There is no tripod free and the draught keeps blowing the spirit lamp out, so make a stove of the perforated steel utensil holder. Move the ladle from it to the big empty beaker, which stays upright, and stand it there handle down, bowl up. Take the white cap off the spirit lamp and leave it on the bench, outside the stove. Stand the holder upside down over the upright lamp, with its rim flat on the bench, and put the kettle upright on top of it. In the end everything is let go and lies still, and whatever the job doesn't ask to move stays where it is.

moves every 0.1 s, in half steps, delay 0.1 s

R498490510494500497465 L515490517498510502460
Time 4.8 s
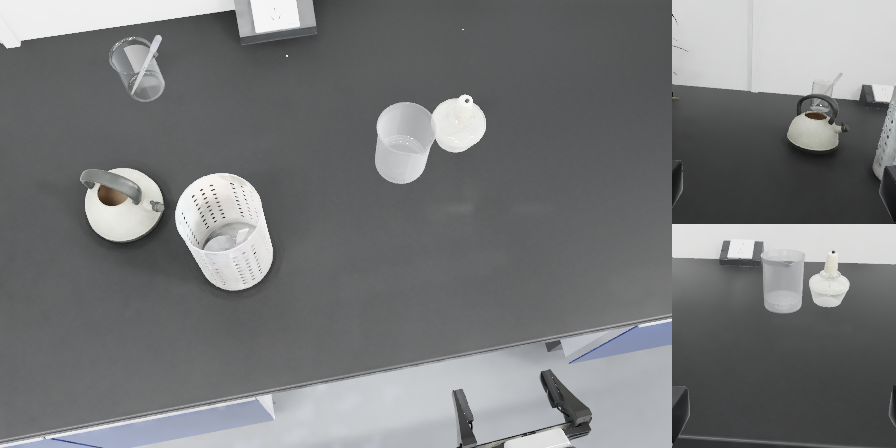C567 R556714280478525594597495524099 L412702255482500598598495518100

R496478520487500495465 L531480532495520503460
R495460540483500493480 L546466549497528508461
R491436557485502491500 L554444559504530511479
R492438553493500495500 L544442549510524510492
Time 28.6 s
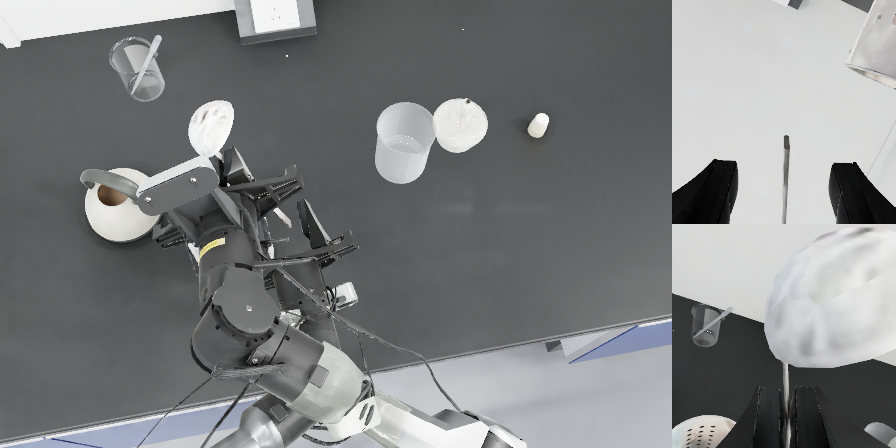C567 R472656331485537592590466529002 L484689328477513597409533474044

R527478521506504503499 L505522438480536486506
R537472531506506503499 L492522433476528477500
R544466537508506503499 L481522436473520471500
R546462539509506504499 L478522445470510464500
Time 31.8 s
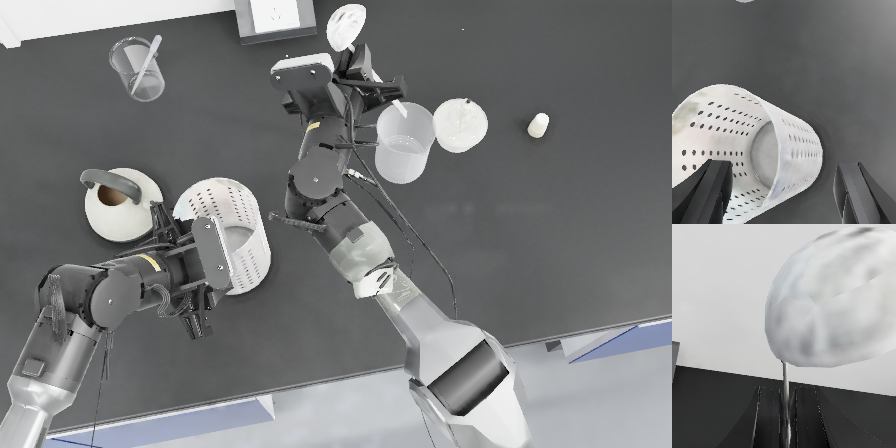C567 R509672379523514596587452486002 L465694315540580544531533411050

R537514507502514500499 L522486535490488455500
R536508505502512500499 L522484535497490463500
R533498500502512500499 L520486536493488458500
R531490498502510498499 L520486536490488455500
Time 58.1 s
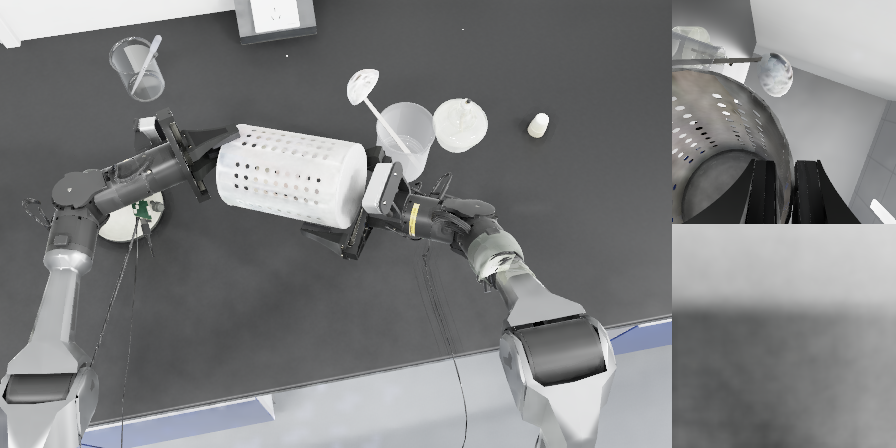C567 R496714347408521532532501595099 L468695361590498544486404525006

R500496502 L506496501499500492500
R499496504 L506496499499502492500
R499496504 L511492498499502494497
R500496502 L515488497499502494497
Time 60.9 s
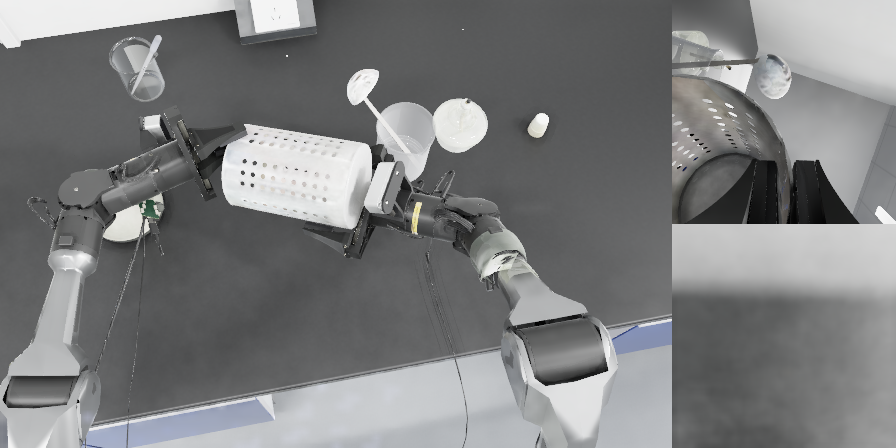C567 R497714348407521531532499595099 L471694361589500546487404525005

R477520469499486496500 L534452470501514482497
R477520469499486496500 L534452472501514482497
R477518471498486498500 L534454472501514482497
R478518474498488498500 L531452473500512480497
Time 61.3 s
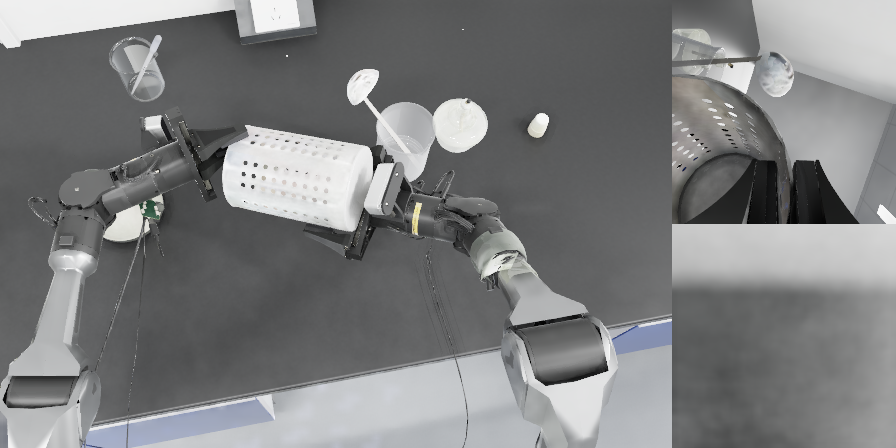C567 R497714347407522530531498595099 L471694361589500545488404525005

R478516476498490498500 L531452475500512480497
R478516476498490498500 L531452475500512480497
R478516476498488498500 L531452475500512480497
R478516476498490498500 L529452475500512480497
R478516476498490500500 L531452475500512480497
R478516476498488500500 L531452475500512480497
R478516476498488498500 L531452475500512480497
R478516476498490498500 L531452475500512480497
R478516476498490498500 L531450475500512480497
R478516476498490498500 L531450475500512480497
R482514476498490500500 L520458481501508482497
R484512479498490500500 L510464488501506482497
R486512479498490500500 L501470494501502482497
R489510482498492500500 L494474501501498484497
R491508482500492500500 L485480505501496484497
R491508482500492500500 L480482511501494486497
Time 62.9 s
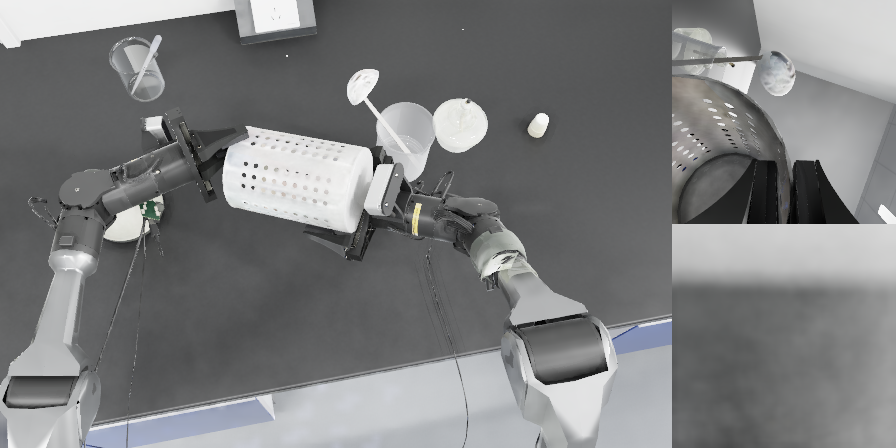C567 R497714347407522530530498595099 L471694360589501545488404525005

R493506484500492500500 L475482512503494486497
R493504484500492500500 L475482512503494486497
R495504485500492500500 L473484515503492486497
R495504485500494500500 L468488519501490486497
R497504485500494500500 L464490520503490486497
R497502485500494500500 L459492523502488488497
R499502486500494500500 L457494525502488488497
R499504486500494500500 L457494523502488488538
R499502486500494500500 L457492523502488488538
R499504486500494500500 L457492523502488488527
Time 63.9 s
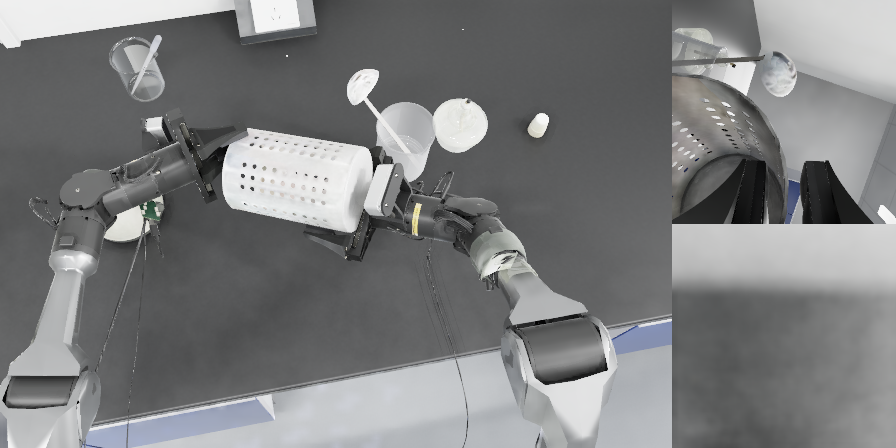C567 R497714347407522529530498595099 L471695360589501545488404525034

R498504487 L457488523502488488508
R498504489 L457488523502488488500
R499504492 L457488523502488488500
R503504496 L461488521501488486500
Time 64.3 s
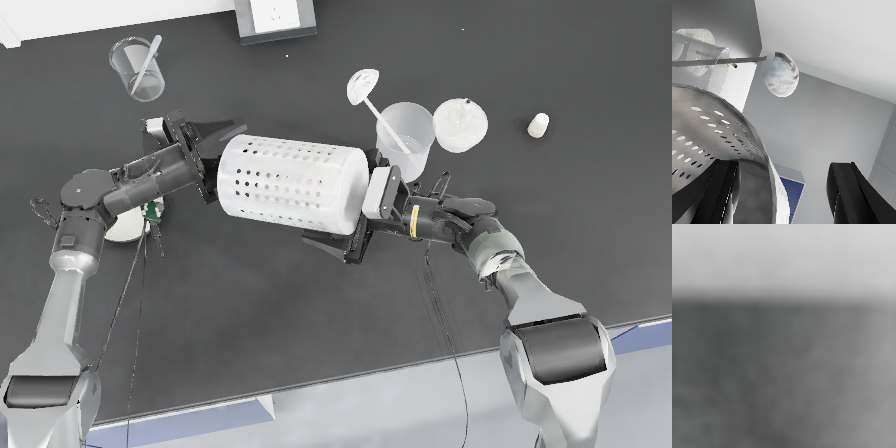C567 R496714345406522527527498596099 L470695361589501545489404524042

R502504498 L468484519501490486500
L479478512501492486500
L491472506501496484500
L495468503501498484500
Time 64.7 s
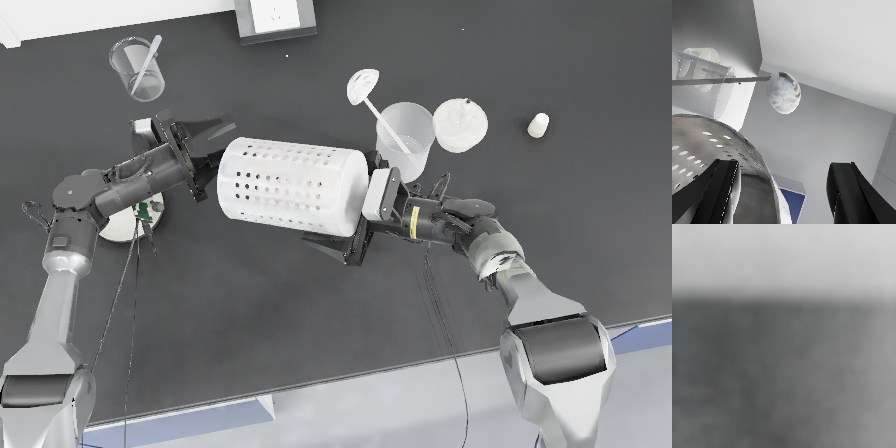C567 R496715345406522526527498596099 L466698363587502549489404524042

L498466502501500484500
L500466502501500484500
L500468500501500484500
L500470500501500484500
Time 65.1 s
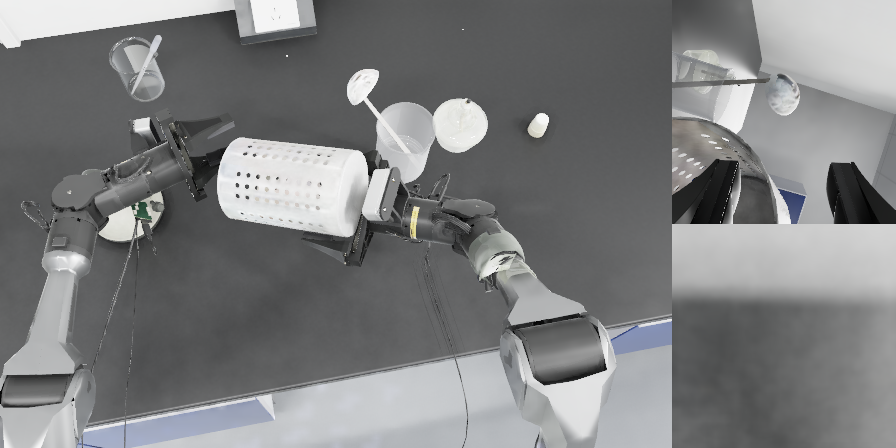C567 R496715345406522526527498596099 L466697363587502549489404524042

L498472502501498484500
L498470502501498484500
L498472502499498484500
L498472502499498484500
L496470501501498484500
L496466501501498484500
L498466502503498484500
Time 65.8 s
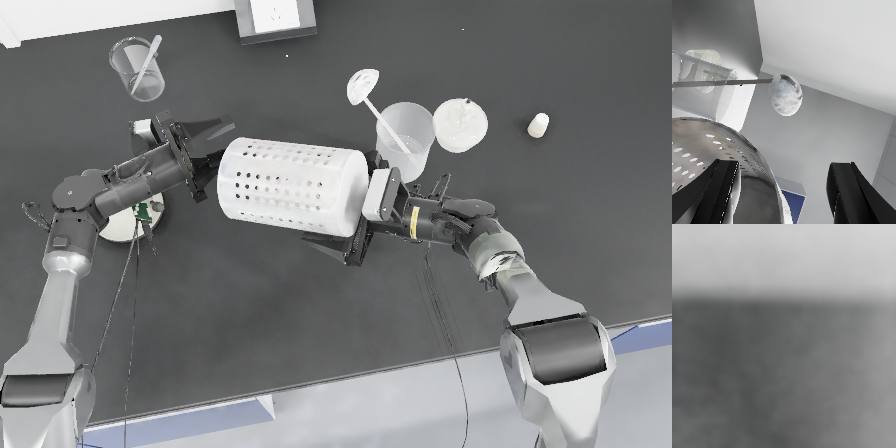C567 R496715345406522527527498596099 L466698363587502549489404525042

L498464502503498484500
L497466504503498484500
L495468503503498484500
L495468503501498484500
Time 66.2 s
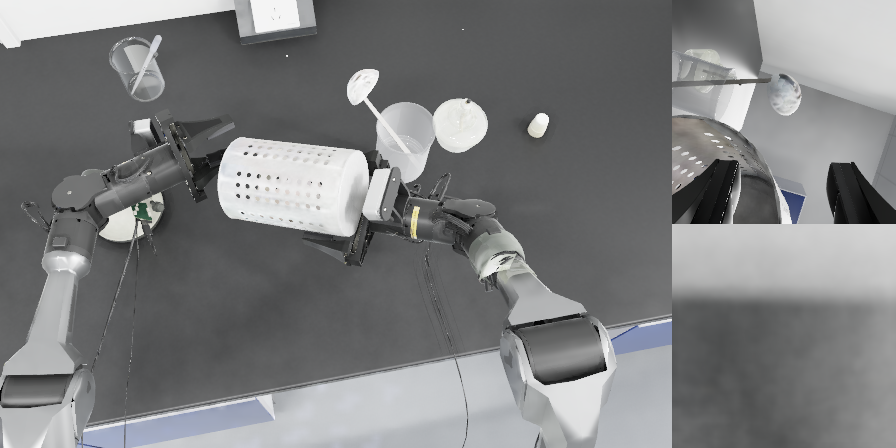C567 R496715345406522527527498596099 L466698363587502549489404524042

L497468504501498484500
L497470504501498484500
L497470504501498484500
L495470503501498484500
L495470503501498484500
L497470504501498484500
L497470504501498484500
L497470504501498484500
L495470505501498484500
L495470505501498484500
L497472504501498484500
L497478504499498484500
L495478505499498484500
